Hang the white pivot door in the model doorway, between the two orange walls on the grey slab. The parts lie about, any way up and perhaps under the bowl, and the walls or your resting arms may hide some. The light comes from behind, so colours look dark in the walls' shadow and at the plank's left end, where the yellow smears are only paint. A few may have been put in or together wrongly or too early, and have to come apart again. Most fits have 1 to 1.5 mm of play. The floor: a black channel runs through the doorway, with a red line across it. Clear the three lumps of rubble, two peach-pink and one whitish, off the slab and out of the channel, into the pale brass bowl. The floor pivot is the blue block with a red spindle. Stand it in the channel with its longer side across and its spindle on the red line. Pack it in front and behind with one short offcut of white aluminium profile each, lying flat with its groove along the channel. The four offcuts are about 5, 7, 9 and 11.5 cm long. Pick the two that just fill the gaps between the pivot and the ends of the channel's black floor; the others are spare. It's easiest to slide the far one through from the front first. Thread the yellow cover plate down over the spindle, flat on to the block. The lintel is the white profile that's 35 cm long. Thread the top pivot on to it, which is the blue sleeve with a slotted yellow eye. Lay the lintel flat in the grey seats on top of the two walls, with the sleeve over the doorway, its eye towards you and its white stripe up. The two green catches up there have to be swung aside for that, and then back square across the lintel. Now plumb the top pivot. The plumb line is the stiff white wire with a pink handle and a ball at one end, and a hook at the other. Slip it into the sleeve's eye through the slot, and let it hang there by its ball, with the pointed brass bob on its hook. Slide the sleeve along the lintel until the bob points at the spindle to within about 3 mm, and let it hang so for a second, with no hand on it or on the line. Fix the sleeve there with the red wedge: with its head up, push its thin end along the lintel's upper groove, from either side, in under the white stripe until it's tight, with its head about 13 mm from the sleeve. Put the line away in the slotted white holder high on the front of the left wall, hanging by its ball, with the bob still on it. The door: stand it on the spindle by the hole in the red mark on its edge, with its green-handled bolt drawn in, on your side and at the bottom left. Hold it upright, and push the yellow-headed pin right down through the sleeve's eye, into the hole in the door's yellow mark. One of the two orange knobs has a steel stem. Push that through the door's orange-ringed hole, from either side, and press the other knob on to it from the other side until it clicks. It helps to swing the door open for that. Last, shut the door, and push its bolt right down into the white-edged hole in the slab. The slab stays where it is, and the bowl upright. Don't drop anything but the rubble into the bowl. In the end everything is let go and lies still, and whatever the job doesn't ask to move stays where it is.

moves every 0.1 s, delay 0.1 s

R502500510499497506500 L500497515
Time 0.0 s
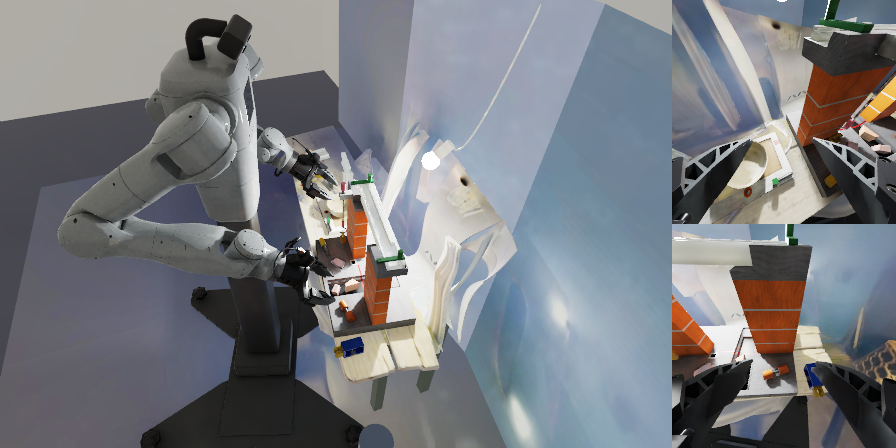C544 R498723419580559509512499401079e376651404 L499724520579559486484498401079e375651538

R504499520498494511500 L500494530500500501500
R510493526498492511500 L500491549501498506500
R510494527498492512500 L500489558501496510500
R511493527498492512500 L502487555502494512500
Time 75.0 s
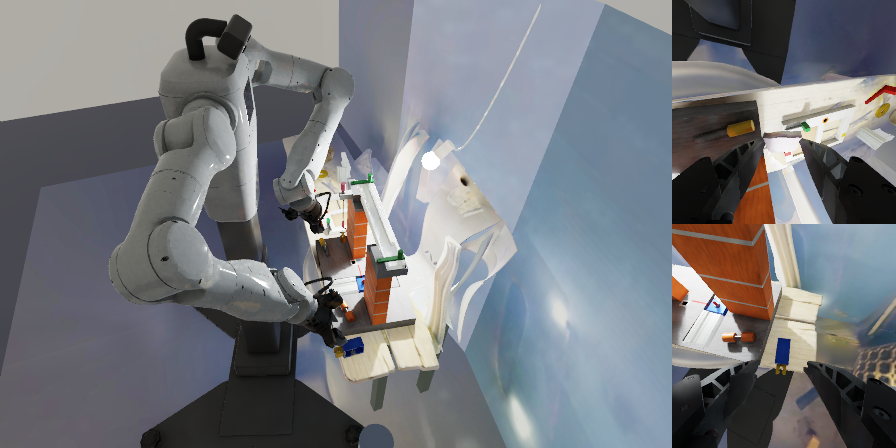C544 R502736396551584520538499408060e436618350 L487747509526589537485466593043e498639541

L494499568508516515490
L496499567507516515490e500462525
L499499568506515516490e499461520
L500498570506515517490
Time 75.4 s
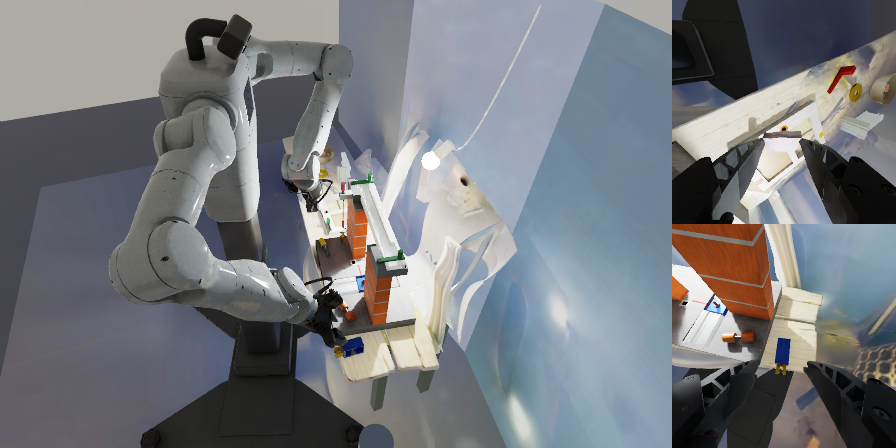C544 R502736396551584520538499408060e436618350 L485748536515590540517458589043e497627553

L501498571506514517490
L501499570505515517490
L503499571505515518490
L502498572505515518490
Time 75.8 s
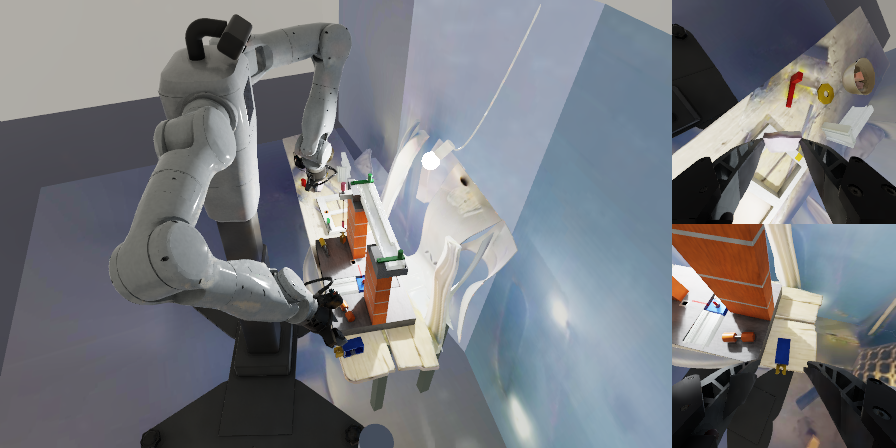C544 R502736396551584520538499408060e436618350 L484748559503591542545461580043e495615559

L504498570505515517490
L502499568505515517490
L504499566505516516490
L503500566506516516490
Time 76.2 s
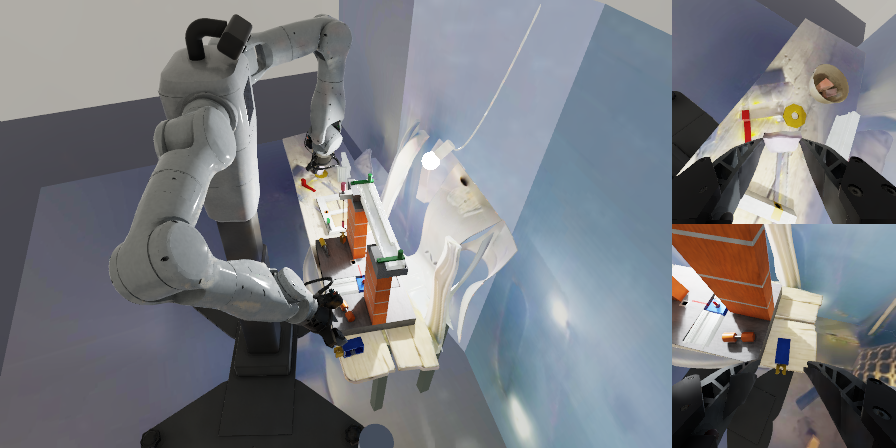C544 R502736396551584520538499408060e436618350 L484748589488587548574475563044e496612559

L504501567507517516490e508523484
L505502569508518517490
L505502558509517514490
L505503545508514511490
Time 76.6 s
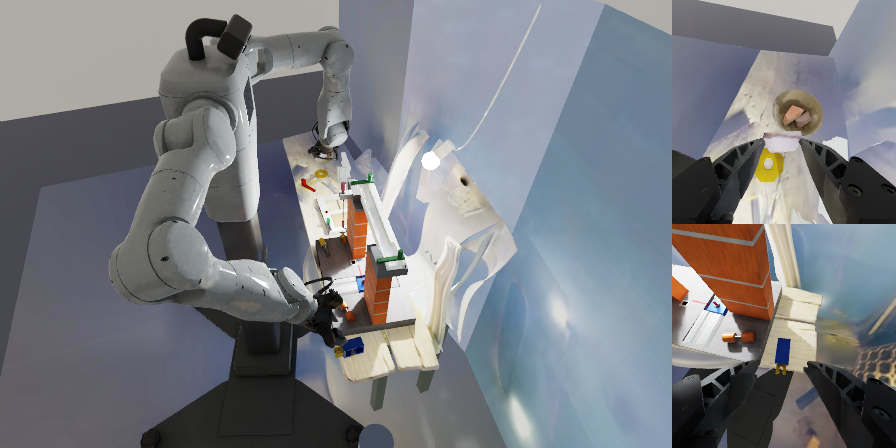C544 R502736396551584520538499408060e436618350 L485749615481578560591491541044e498620554

L502503522504507506490
L502501508502502501490
hold
hold
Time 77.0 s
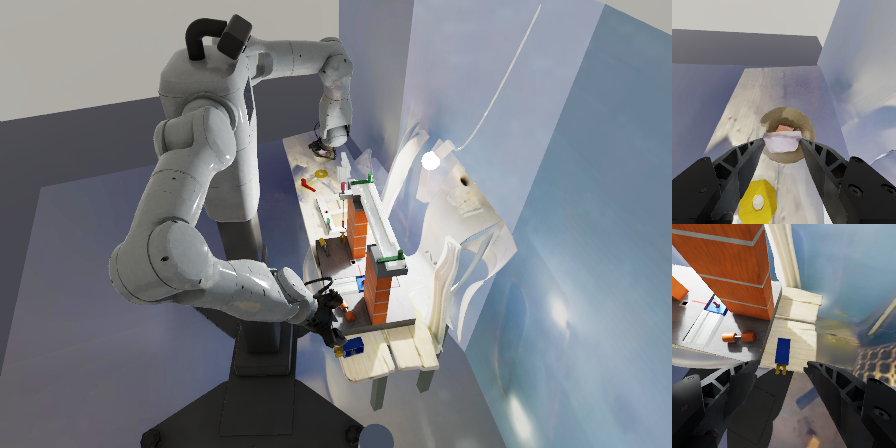C544 R502736396551584520538499408060e436618350 L486749624481573565595495532044e497627553

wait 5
L502506501497497501490
L504512501494493501490
L506514503494492500490
L506514503494493500490
L503509502496496500490
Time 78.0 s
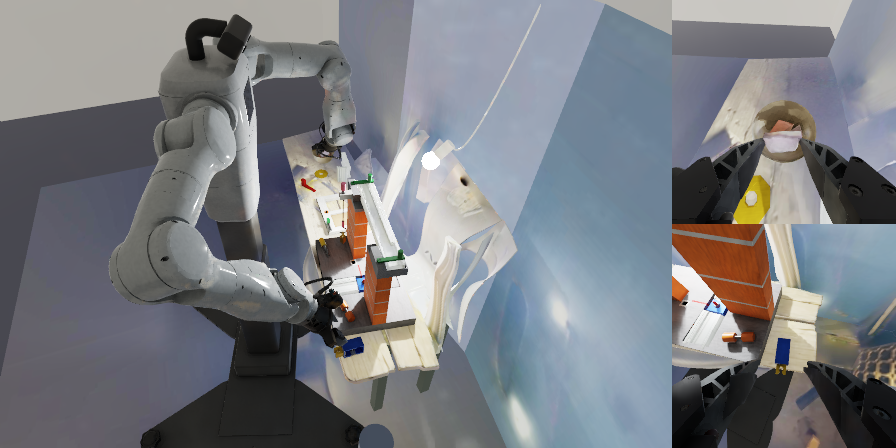C544 R502736396551584520538499408060e436618350 L488754624475577558591499541044e496630554

L501503501
L499501499499499500514
L499500500500500500508
L500500500500500500506
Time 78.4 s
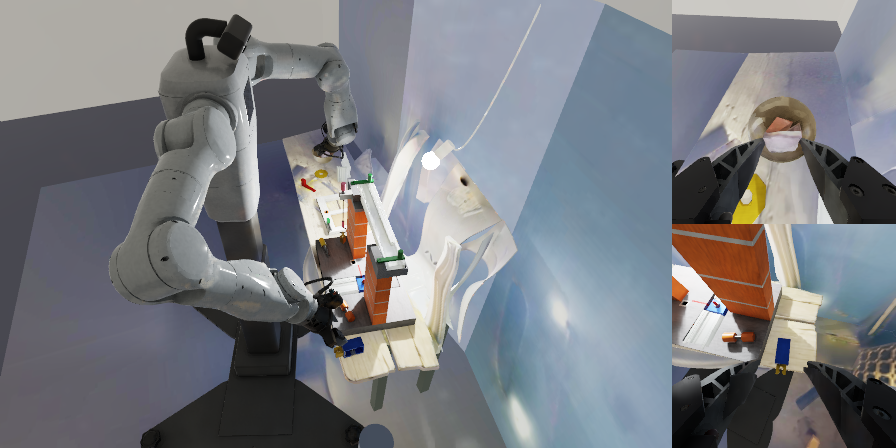C544 R502736396551584520538499408060e436618350 L488755624474579556590500543048e495632555

hold
hold
hold
L500489496
L501478492
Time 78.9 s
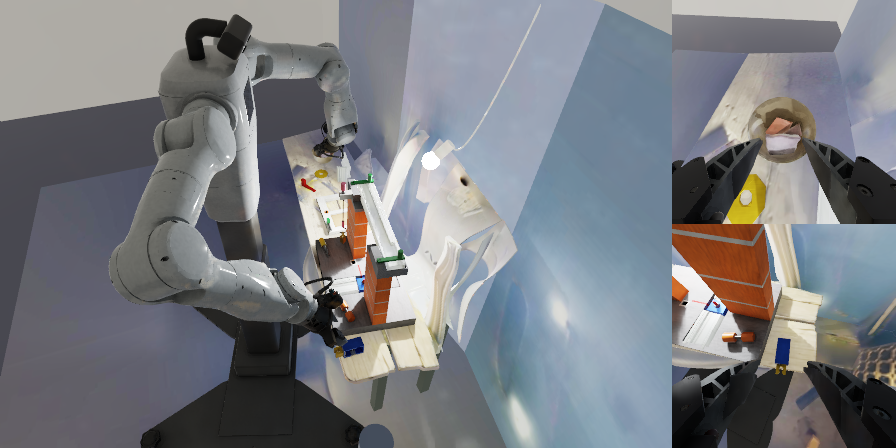C544 R502736396551584520538499408060e436618350 L488755624473579556590500543052e495631555

L502483495
L501494498
hold
hold
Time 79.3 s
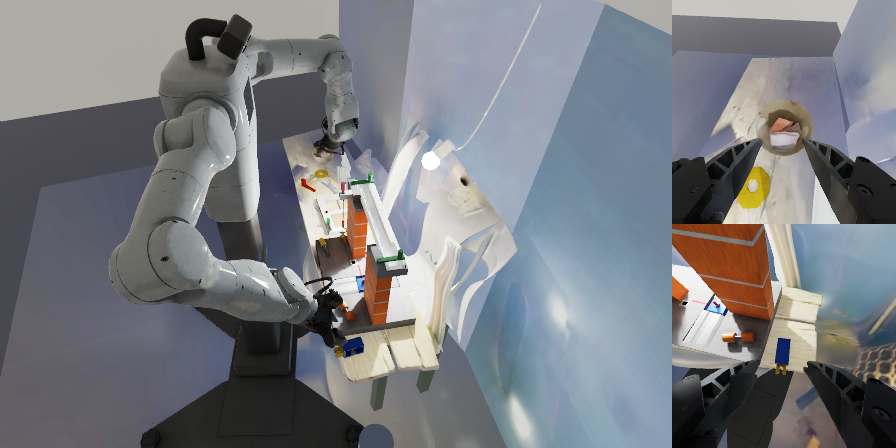C544 R502736396551584520538499408060e436618350 L489750622473579555590500543052e497625555

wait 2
L496499494498493495500
L493498488496486489500
L490499483493481485524
L489501478491478482524
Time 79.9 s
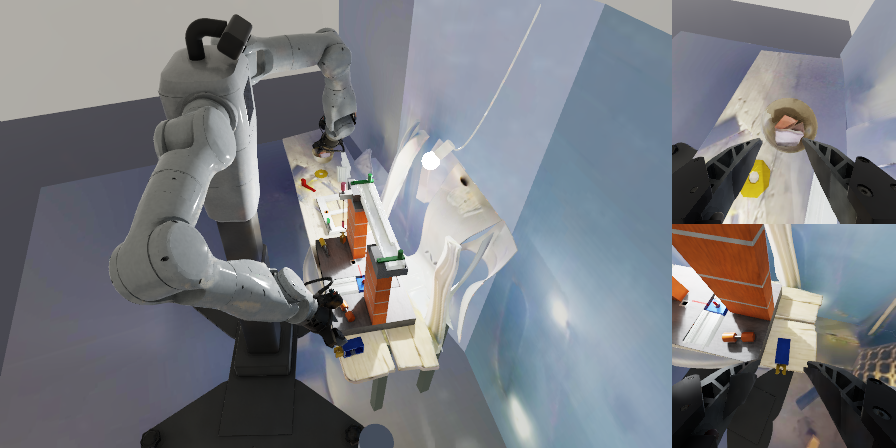C544 R502736396551584520538499408060e436618350 L487749620475583549584493554057e495621559

L490502478490477482514
L491503479489477482500
L495503482490477481500
L496503483490477481500
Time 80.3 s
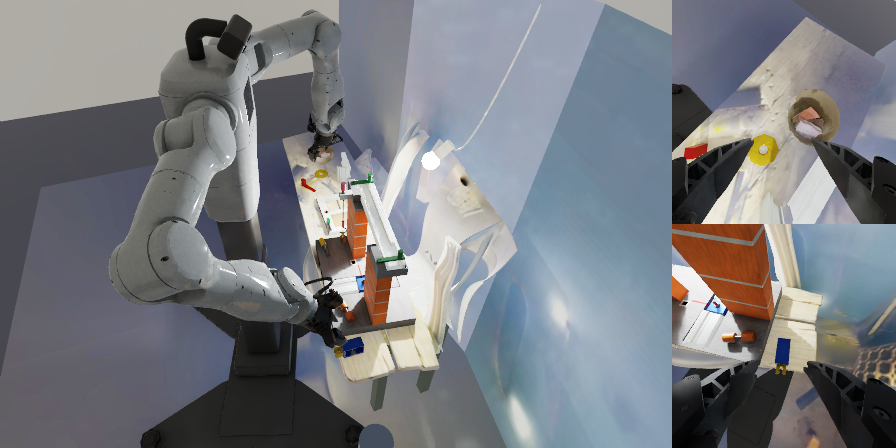C544 R502736396551584520538499408060e436618350 L483750612486594530558483580075e486612571

L499504483490477481500
L500505484491477481500e470497522
L500507486492477480500e470502520
L497507488494477480500
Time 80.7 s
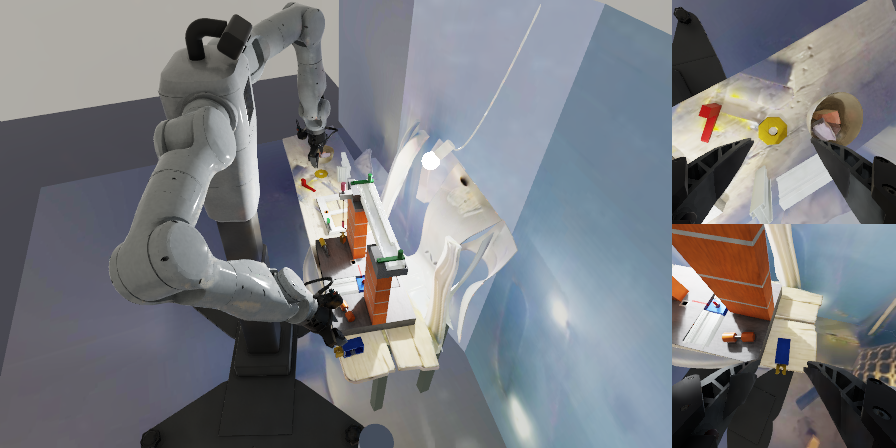C544 R502736396551584520538499408060e436618350 L483752605507598516523483596075e473610582

L494508490494477481500
L496508490494477480500
L494506495496476481500
L491505496496476481500
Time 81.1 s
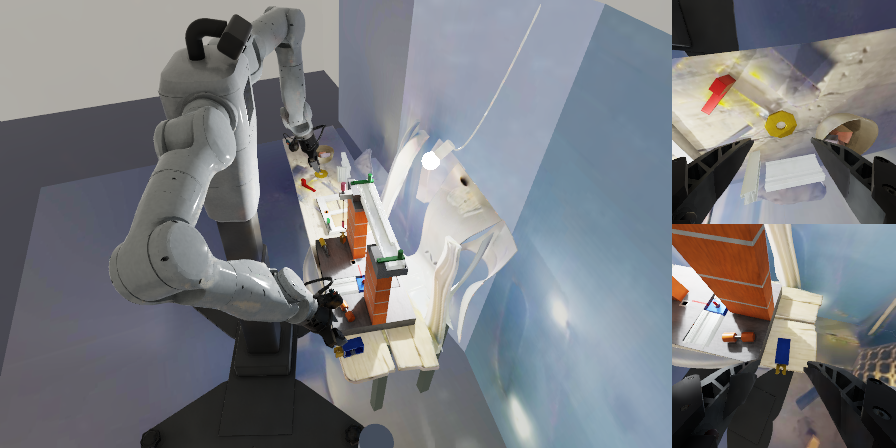C544 R502736396551584520538499408060e436618350 L482755602530594515486489598075e459614589

L493504497496480484500
L492503498496483488500
L497502498498491493500
L496502499
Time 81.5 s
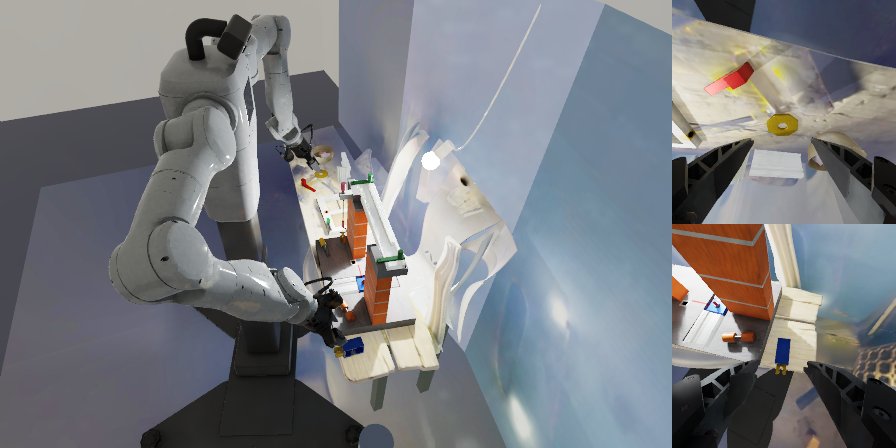C544 R502736396551584520538499408060e436618350 L480756602545587521459499591075e449619592

hold
hold
hold
L506508502500498500500
L510518504500495500500
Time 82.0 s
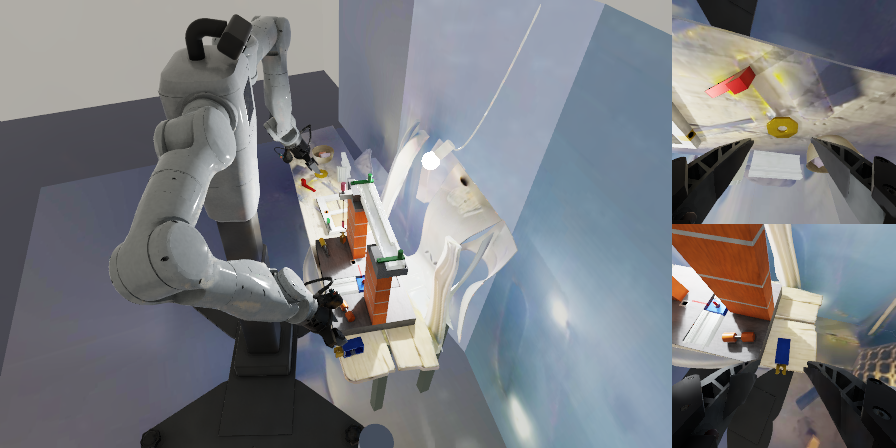C544 R502736396551584520538499408060e436618350 L480757602545587522457500590075e450621591

L512521503
L509520504
L506514505
L504510503
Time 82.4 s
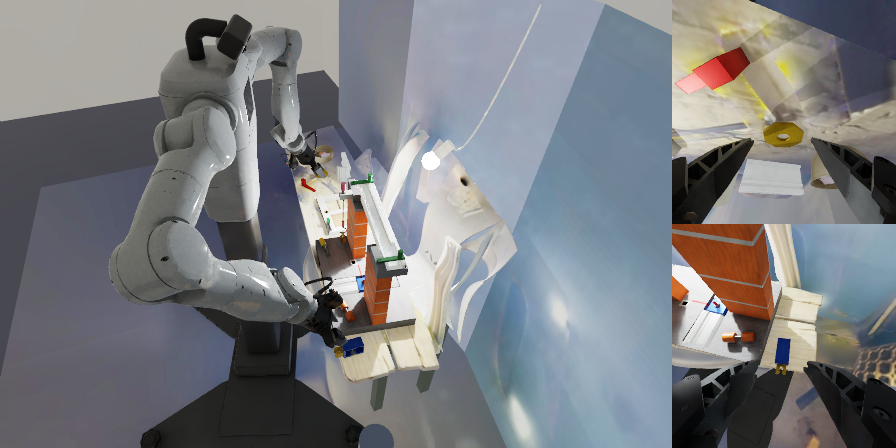C544 R502736396551584520538499408060e436618350 L484764603544587523454500589075e457628588

L501505502
hold
L499500500500500500460
L499500500500500500460
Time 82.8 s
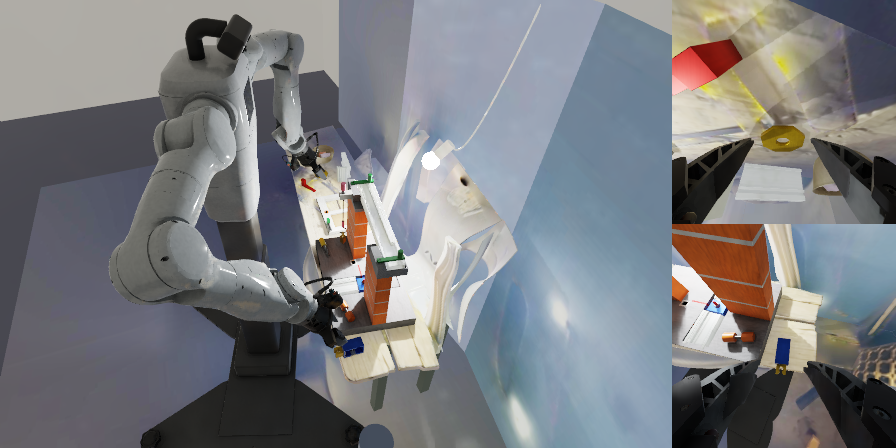C544 R502736396551584520538499408060e436618350 L485766604544587523454500589069e458630587

L500500500500500500460
L500500500500500500460
L500500500500500500460
L500500500500500500460
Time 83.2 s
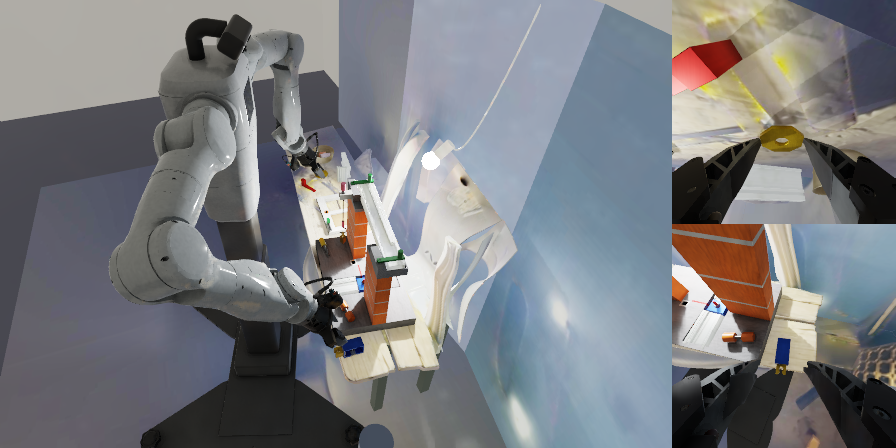C544 R502736396551584520538499408060e436618350 L485766604544587523454500589053e458629588

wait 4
L500486500
L500472500
L501469495500500502490
L504473488500500503490
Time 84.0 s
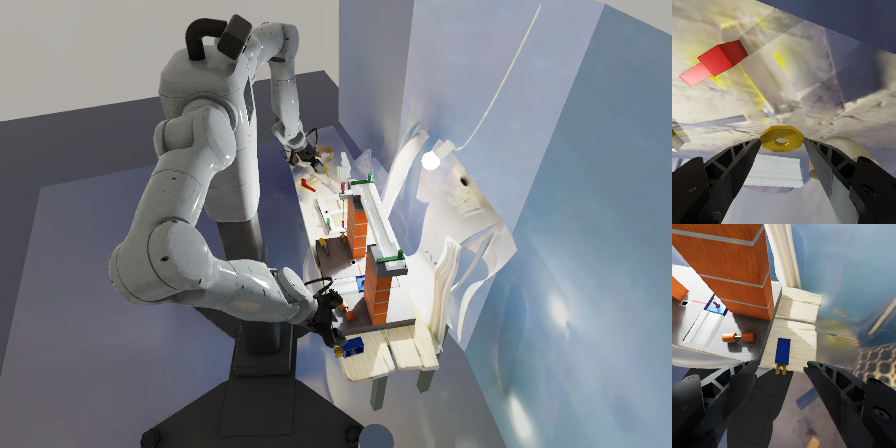C544 R502736396551584520538499408060e436618350 L484759603543587523455499589053e453623590

L507478485499500502490
L507483485499500502490
L507483484500500503490
L508482481500501503490e509483499
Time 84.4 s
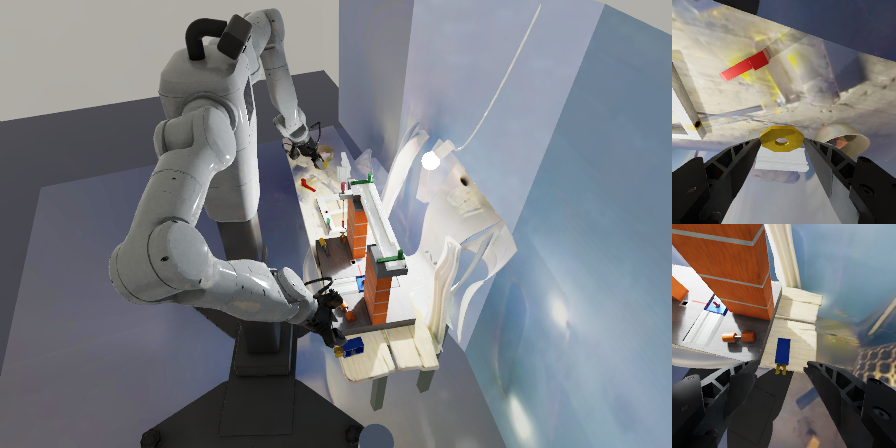C544 R502736396551584520538499408060e436618350 L485751598539589523456496590053e445615593

L511473470501502505490
L512465461502503508490
L515460451502505508490
L515459448502505507490e538464480
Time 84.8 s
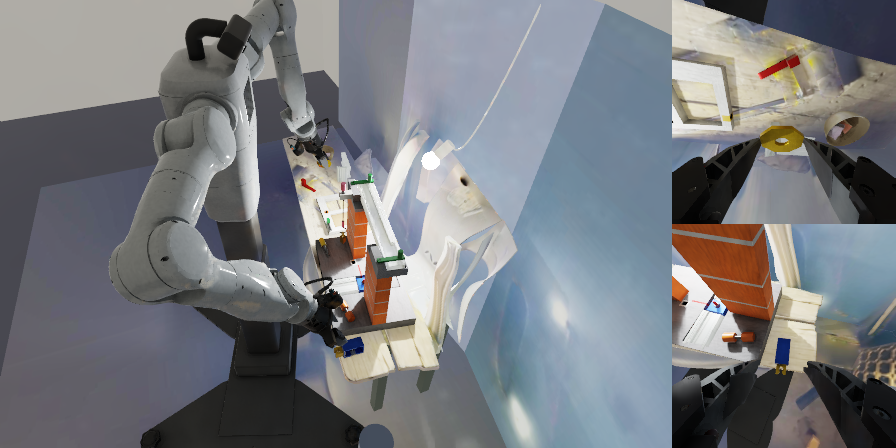C544 R502736396551584520538499408060e436618350 L489740586531592525459489590053e455604590

L517459446502506505490e535466477
L519458446503507504490
L518458445502506504490
L519458445502506503490
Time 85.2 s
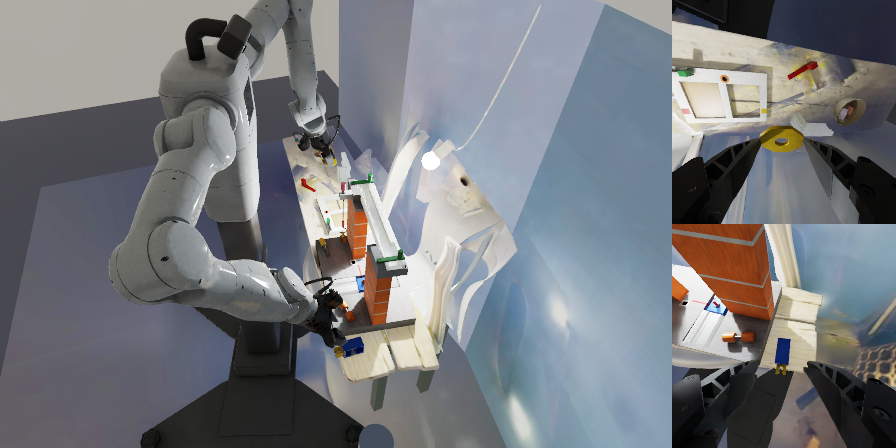C544 R502736396551584520538499408060e436618350 L495723566524593528466481592053e468591581

L519458446502506501490e522477475
L518458445502507501490e523477472
L517458445503508500490
L517458443502508499490
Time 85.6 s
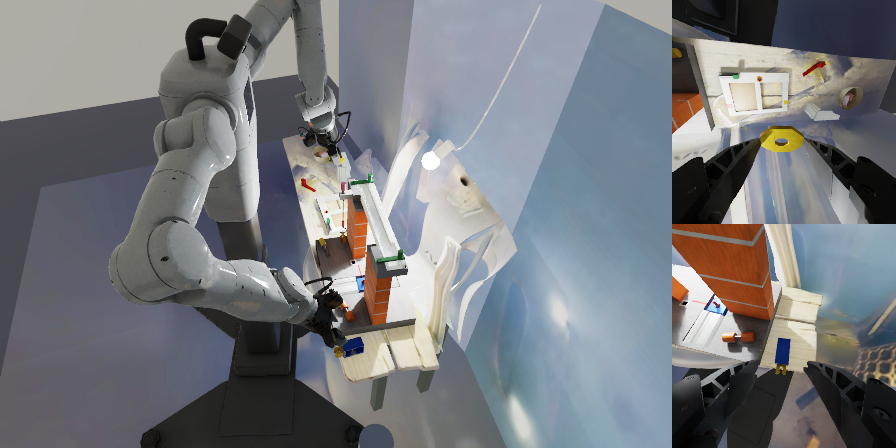C544 R502736396551584520538499408060e436618350 L500708548522593530472477593053e475583573

L514460442502508499490
L512462441502509499490
L510466439502509499490
L510468438501509498490
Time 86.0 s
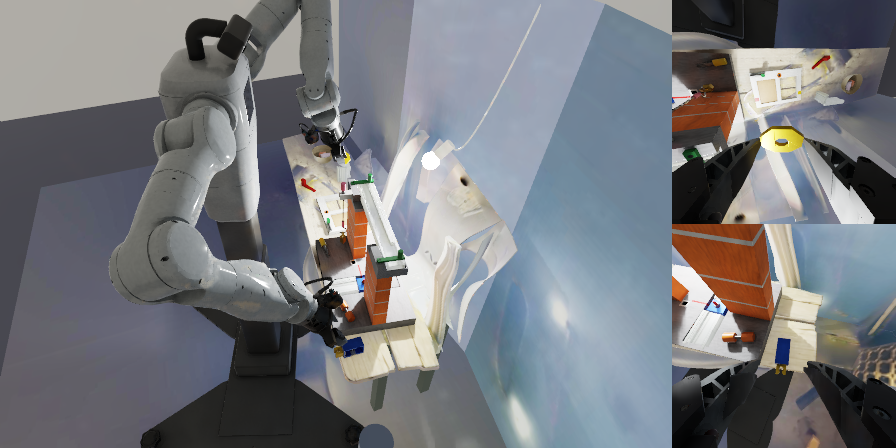C544 R502736396551584520538499408060e436618350 L505690522525591532483472594053e483576558

L508476434500510497490
L506482433500510497490
L503496432499510497490e517497439
L503506432498511496490e514502436
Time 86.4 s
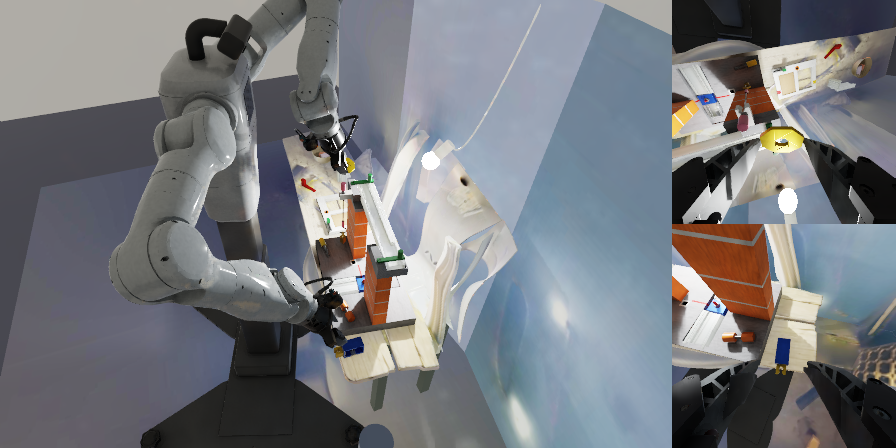C544 R502736396551584520538499408060e436618350 L507682496532590529494471596053e491573538

L502521438498511497490
L503533442496510497490
L504545452495509498490
L505553460495509498490
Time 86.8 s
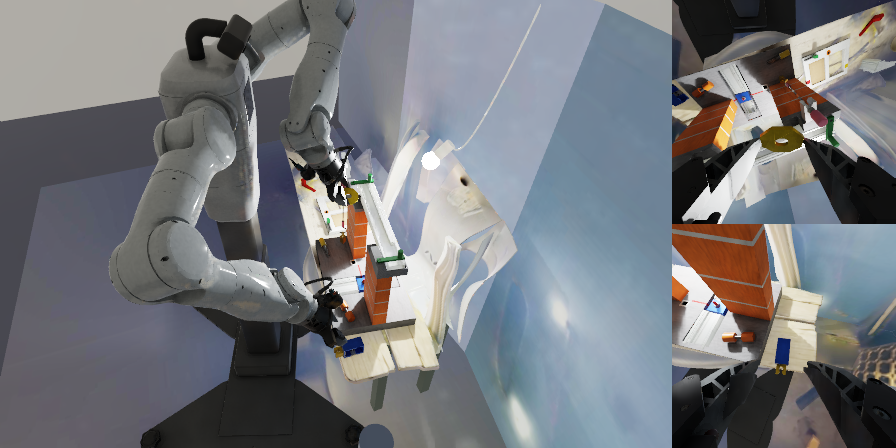C544 R502736396551584520538499408060e436618350 L509691471540590519508476597053e497579515

L507559469495508498490
L508561475495507499490
L510563482494507499490
L512565485493507498490
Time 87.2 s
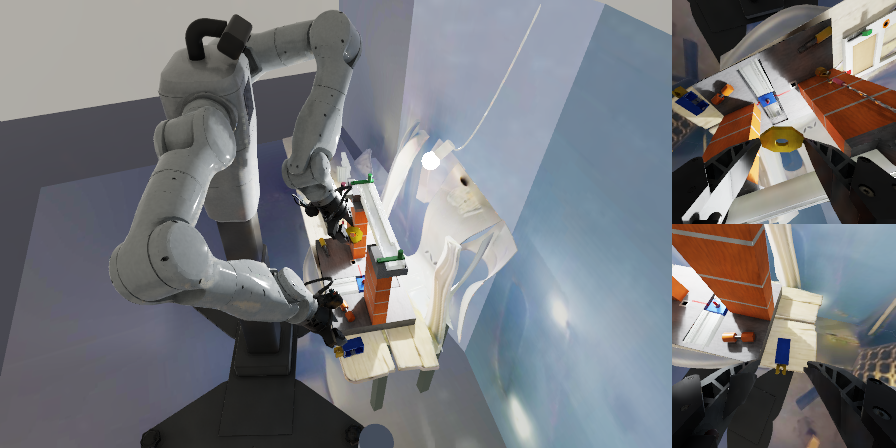C544 R502736396551584520538499408060e436618350 L512715456545589504520485597053e501596502

L513566492493507498490
L514566495492507499490e503558506
L514556500493506499490e502552513
L511547504494504500490
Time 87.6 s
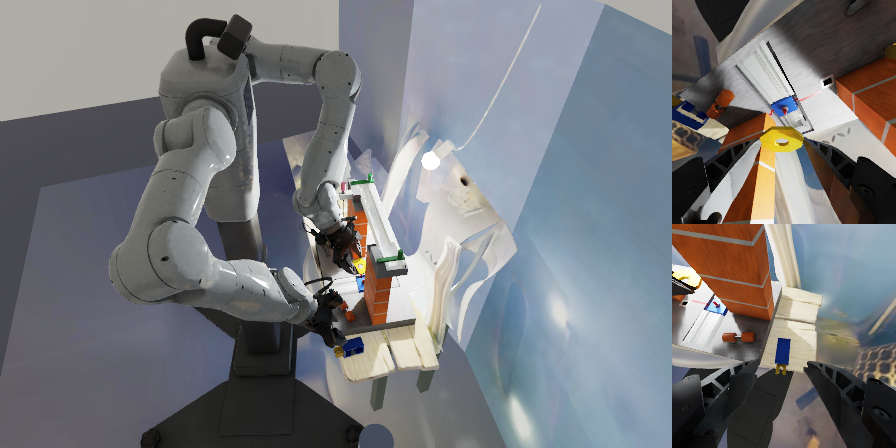C544 R502736396551584520538499408060e436618350 L518740450547587487532497595053e502616500

L506526504497502500490
L503509505
hold
hold
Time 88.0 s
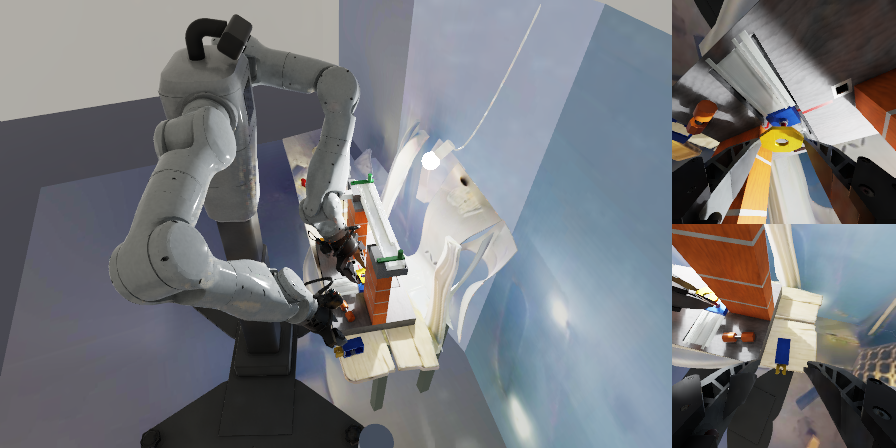C544 R502736396551584520538499408060e436618350 L520749451547587483534500594053e502625503

hold
L501506501
L501512502
L500509502
L500508501e499511507
L500508500e499513508
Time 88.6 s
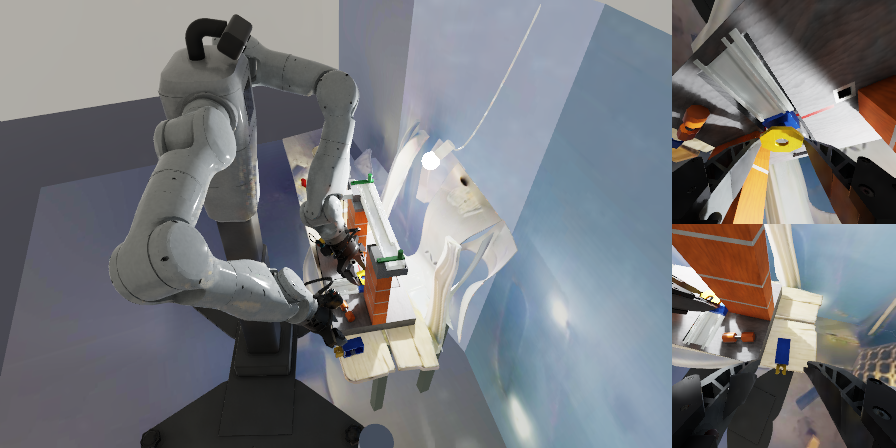C544 R502736396551584520538499408060e436618350 L521752452547587483535500594053e502627503

L499507501
L499505499
L501505500
L500505500
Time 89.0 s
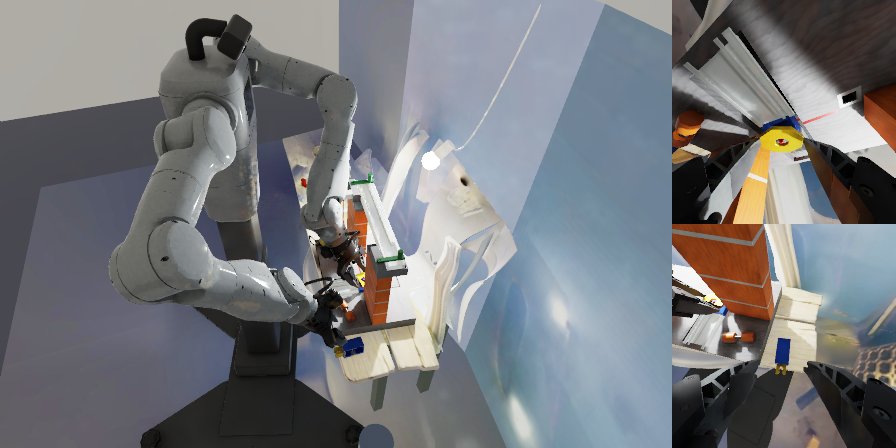C544 R502736396551584520538499408060e436618350 L521755452547587483534500594053e501631505

L499506500
L499506499e499510506
L500506500e499510508
L500504501
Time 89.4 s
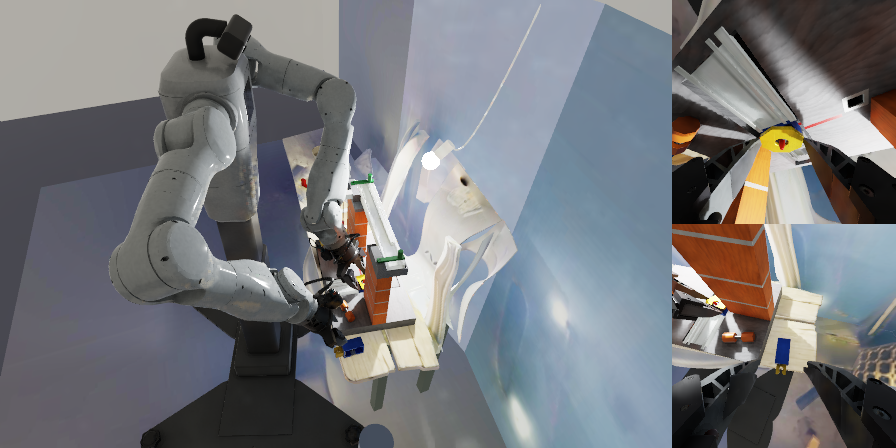C544 R502736396551584520538499408060e436618350 L521757452547587483535500594053e501634505

hold
hold
hold
R506486505500499501463 L500499500499500500514
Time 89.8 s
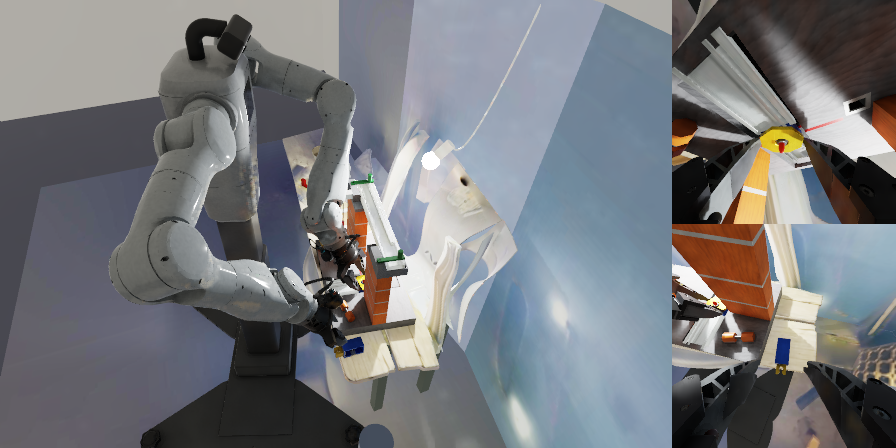C544 R502736396551584520538499408060e436617350 L521757452547587483534500594053e501635506

R511473511500498501463 L500499500499500500506
R521456518501497500476 L494490502
R523448522501496500494 L489480503
R528443523501495499500 L487466502503499501463
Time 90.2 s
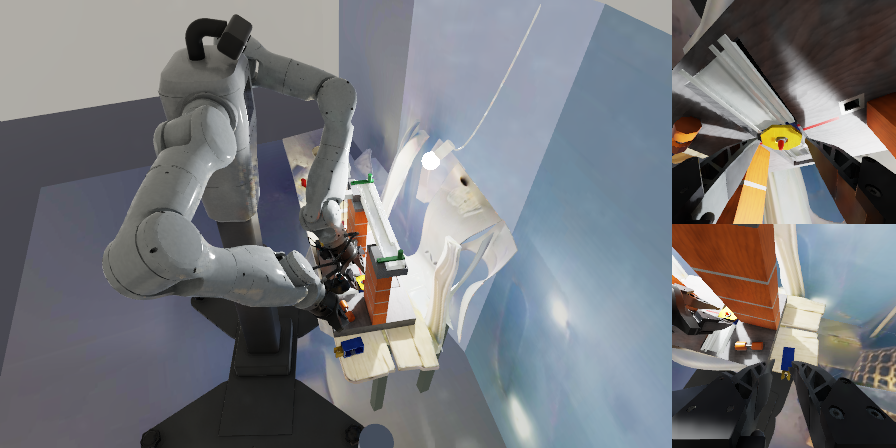C544 R506725401547585522541501409023e435613350 L519755452547587482534501594059e501632507

R527443523501495500500 L488457501506497501463
R528442523500495500500 L490443500508497502477
R528442524500495499500 L489434503509496503494
R533446526501495498500 L494430506507496502500e504449513
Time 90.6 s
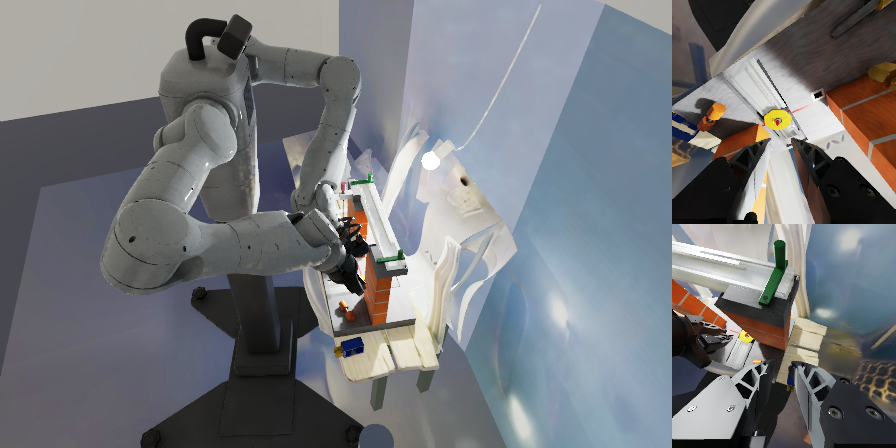C544 R515703410543587526547503412023e435610350 L514736455545589495529491595023e504618508

R537451527500495499500 L496431511505497503500e501450521
R545471524499496498500 L499433518504497503500
R552487523499496496500 L502433521503498503500
R539504516 L506439530501498504500
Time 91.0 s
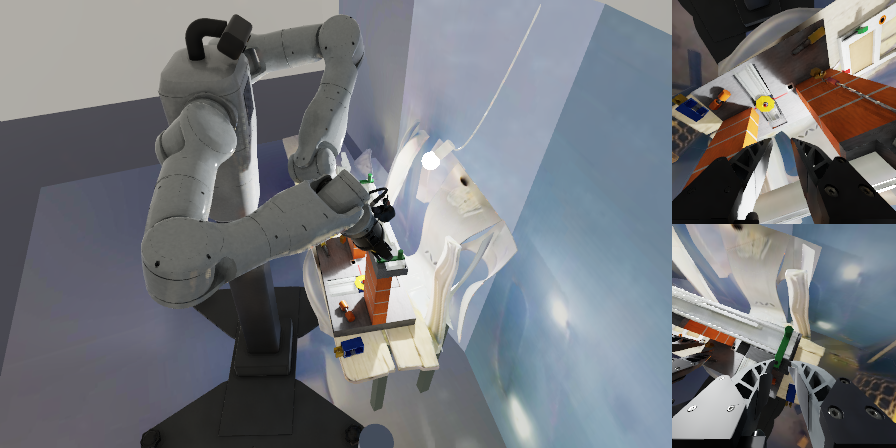C544 R530689419541587527553501415023e444620351 L512709462540592505524484596023e504598517

R527512511e523525511 L511444538499498504500
R515518507 L516457549497497505500
R509519508 L519468555496497505500
R502511511500493501489 L520485561494497505500
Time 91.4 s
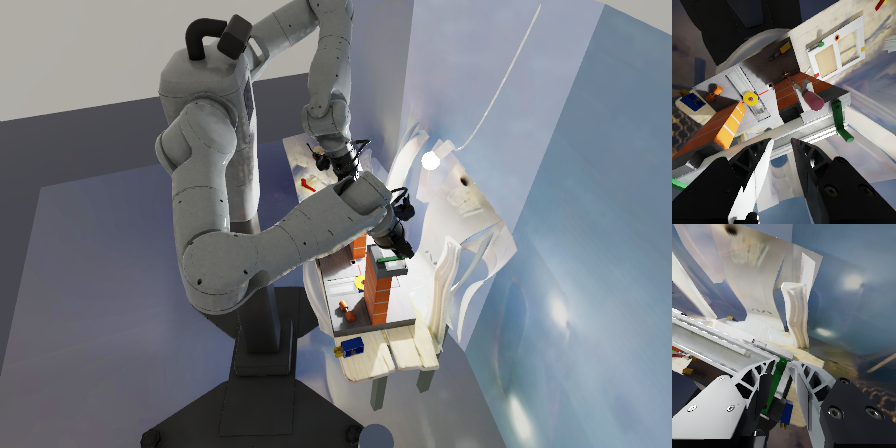C544 R540693423543586527554500416023e454630355 L517690479532595504523488597023e496584541

R496505515500485501489 L519496562492497505500
R494500515500483500494e508489500 L513510546493497505500
R490500516500482500500e508487499 L510517527495498503500
R489499512499481499500 L507522512498499502500
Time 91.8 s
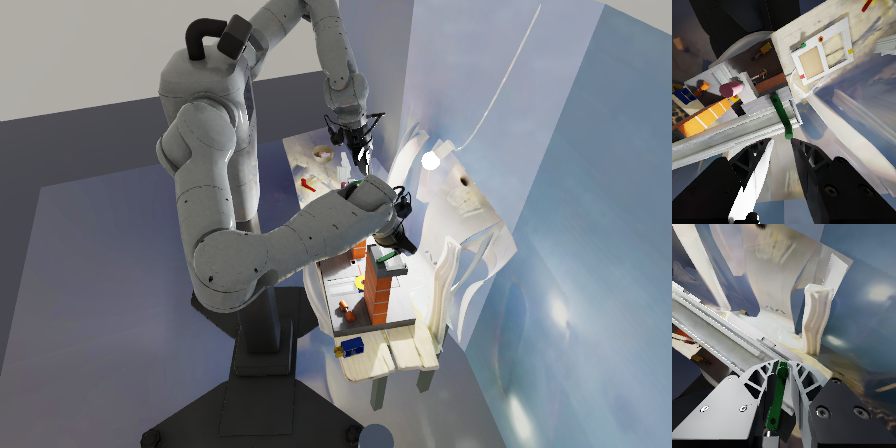C544 R539695430536586536570501429013e457630356 L525689499526596495521499598023e484585565

R488499511500481500500 L505523504
R486499509500482500500 L502515493500507501489
R485500506499482500500 L500506486500514501489
R483500504500482500500 L498501483500517500494
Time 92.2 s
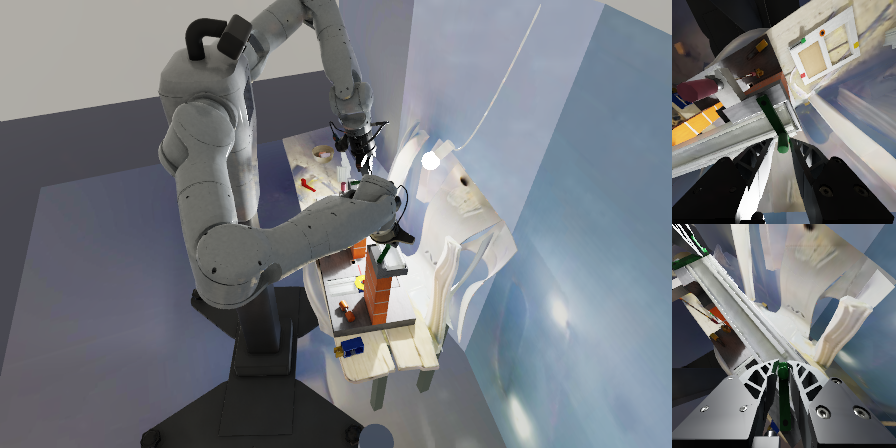C544 R533695434525586544587500451013e458627356 L527696499525597493527500596016e486588565

R483500502500482500500 L495500481500519500500
R483500499499483500500 L492500481500519501500
R484500497500484500500 L490500482500519501500
R491500497500491500500 L488501484499519500500e502504500
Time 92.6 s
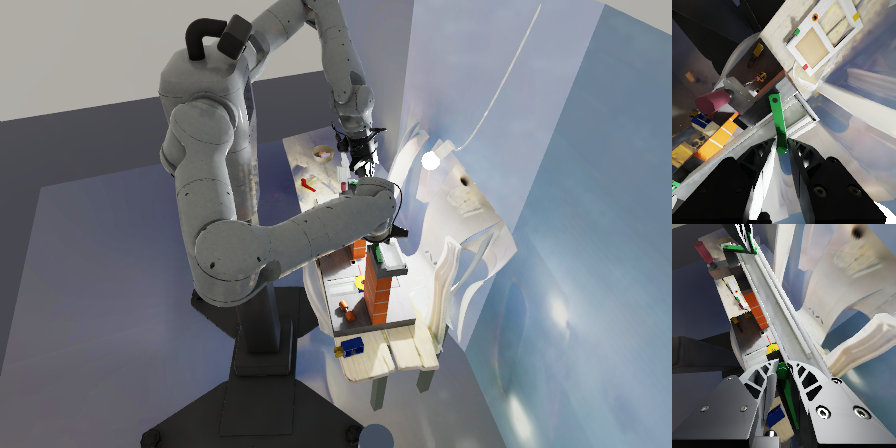C544 R526695435513586549597499476013e458625356 L525696492522597487552500585013e488588563

R496500498 L486501485499519500500e501505501
R498501500500501502507 L482500487500518501500
R500501500500503502507 L481500489500519501500
R499494496500501501500 L481500492500518501500
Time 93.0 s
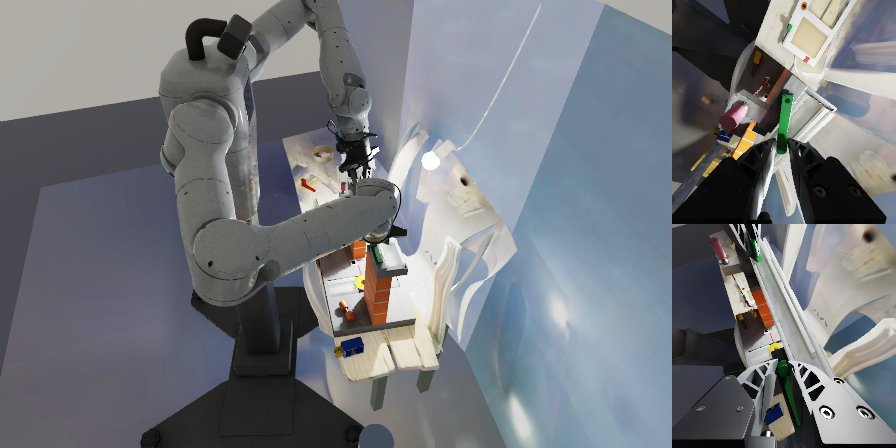C544 R525695435510587549598500480018e458624355 L520696487518597481574499567013e488589563

R497487493 L481500494500516501500
R498483490500499499500 L487500497500510501500
R498483490500498499500 L494500499
R500490494 L499500500499499501507
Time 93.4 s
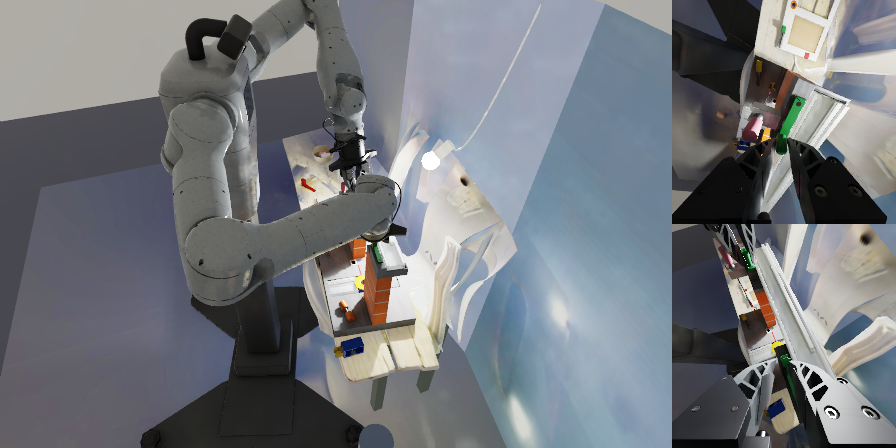C544 R523691432509586549598501481020e456622354 L516696485514597478585499553013e488589563

R501496498 L500500500500497501507
L499493502500498500505
L497486503
L495481503500502500500
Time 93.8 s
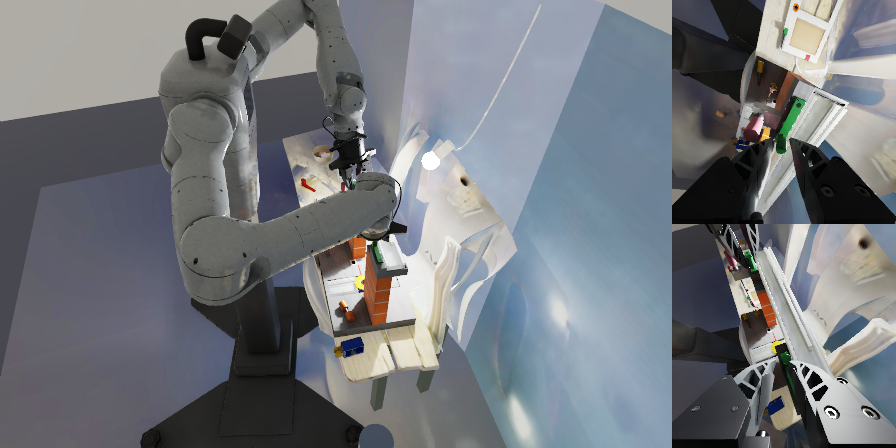C544 R523689431509586549598500481020e455621354 L515694486514597479584500555019e487588564

L495481502
L498488500e493488501
L499496499e497492498
hold
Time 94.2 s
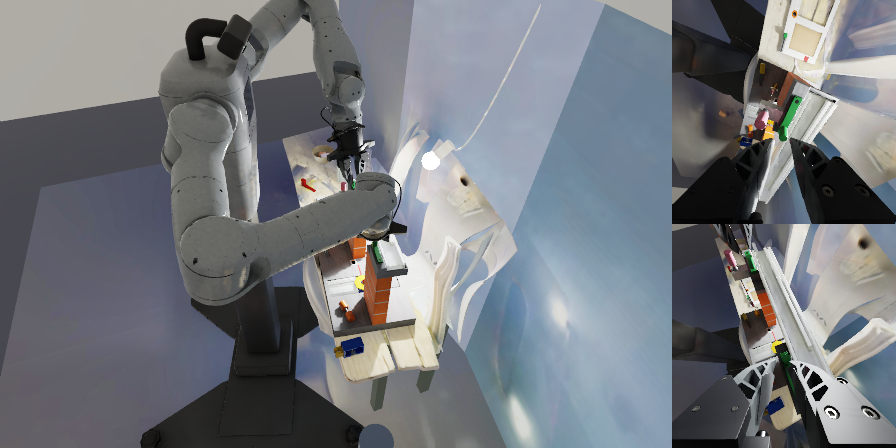C544 R523689431509586549598500481020e455621354 L514688486514597478584500554020e484585566

hold
hold
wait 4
R501498484498498499500 L496486505497504499540
R501495468496496498500 L493472509495508499540
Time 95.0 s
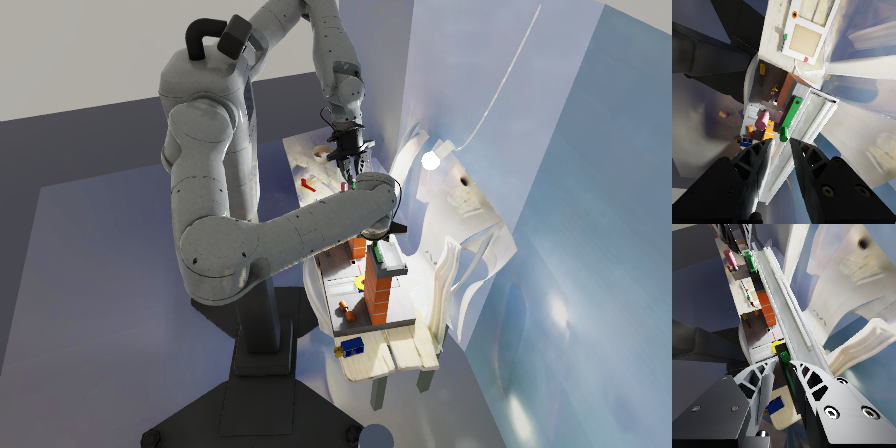C544 R523689430509587549598500482020e454621354 L513688487513597477585500552026e482584567

R500506456494495498540 L492463515493509498537
R497518453493493498540 L491460518492510496519
R492538461493491500540 L494468513493508497507e460496522
R489553471493490501526 L498477506495506498500e474489508
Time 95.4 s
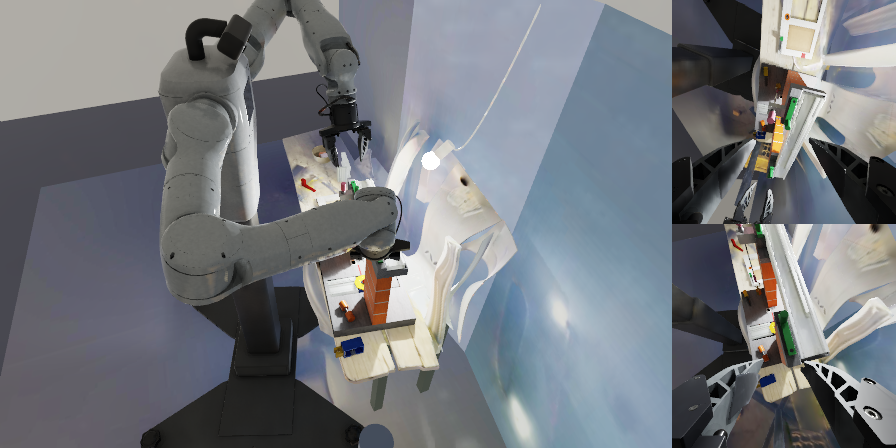C544 R523693414508590542600494493059e450619352 L509674492512593466592503539070e468585579

R485562480494489503514 L511500490497506497500
R484563485495489503500 L521519472496506497500
R484563485496489503500 L525531463496506499500
R484563484495489503500 L527534460496506499500
